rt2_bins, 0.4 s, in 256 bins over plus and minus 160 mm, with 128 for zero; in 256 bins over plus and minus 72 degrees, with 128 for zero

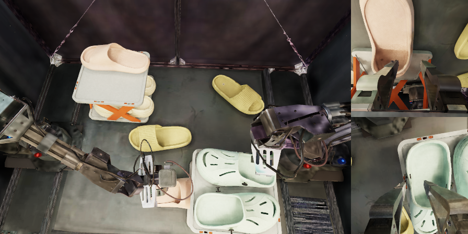R -64 -253 260, -3 -24 -97, -99 14 0, 30. L -127 17 99, 12 -55 -83, 99 13 6, 37. Camera -218 -23 850, 40 2 -91, 4 -100 0

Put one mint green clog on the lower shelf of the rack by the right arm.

0 128 128 128 128 128 128 130 132 104 91 127 127 128 130
